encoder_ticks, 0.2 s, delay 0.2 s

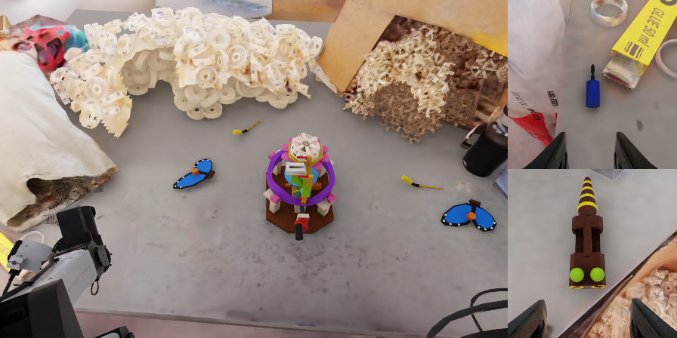R joints -79 88 33 6 -31 -31, 150 -551 53, 61 -45 -65, -59 -80 0, 55. L joints 31 70 22 -13 -45 -52, 138 449 55, -7 78 -62, 100 8 0, 33. Camera -66 -12 752, 62 8 -78, 13 -99 0
1144,3052,2426,2113,1692,1699,55,2395,2849,2294,1904,1537,1456,33

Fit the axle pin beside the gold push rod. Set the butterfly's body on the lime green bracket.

1144,3052,2426,2113,1692,1699,56,2427,2870,2270,1988,1554,1509,34
